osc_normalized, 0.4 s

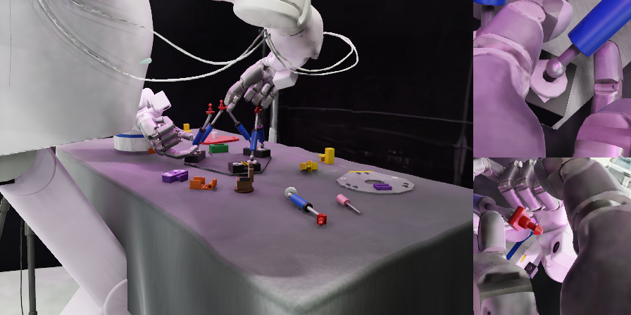R 377 -62 168, -70 19 -69, -62 -64 45, 34, tips -52 -75 197, -49 -117 196, -27 -78 95, -8 -80 90, 11 -87 79. L 351 58 57, 72 -69 -5, -66 -67 -34, 24, tips -49 78 193, -48 111 192, -30 81 94, -8 84 90, 10 90 79. Camera -225 -891 267, 58 78 -22, 80 -60 0

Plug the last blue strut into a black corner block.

[0.000, 0.000, 0.000, 0.000, 0.000, 0.000, 0.21, 0.000, 0.000, 0.000, 0.000, 0.000, 0.000, 0.000, 0.000, 0.000, 0.000, 0.000, 0.000, 0.000, 0.000, 0.000, -0.011, 0.009, 0.001, 0.000, 0.003, 0.000, 0.32, -0.007, -0.015, 0.005, -0.007, 0.017, 0.006, 0.000, 0.000, 0.000, 0.000, 0.000, 0.000, 0.000, 0.000, 0.000]
